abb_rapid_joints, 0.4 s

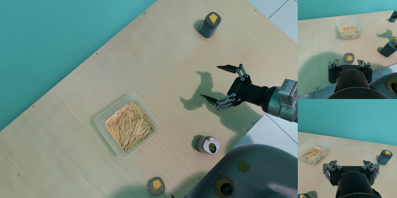R joints -87 79 30 115 7 -31 -3, 425 -217 127, 81 11 -58, 14 -99 1, 104. L joints 97 -66 -21 -119 -9 33 4, 297 158 63, 60 -26 -75, -40 -92 0, 74. Camera 449 38 756, 12 -14 -98, -76 -65 0
T_ROB_R: MoveAbsJ [-86.9,78.9,29.9,115.3,6.7,-30.5,-3.2], vmax, fine, tool0;
T_ROB_R: g_MoveTo 103.6;
T_ROB_L: MoveAbsJ [96.8,-66.2,-20.7,-118.6,-8.8,33.2,3.6], vmax, fine, tool0;
T_ROB_L: g_MoveTo 74.5;

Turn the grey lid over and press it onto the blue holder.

T_ROB_L: MoveAbsJ [96.8,-66.3,-20.2,-118.4,-8.5,33.5,3.4], vmax, fine, tool0;
T_ROB_L: g_MoveTo 74.0;
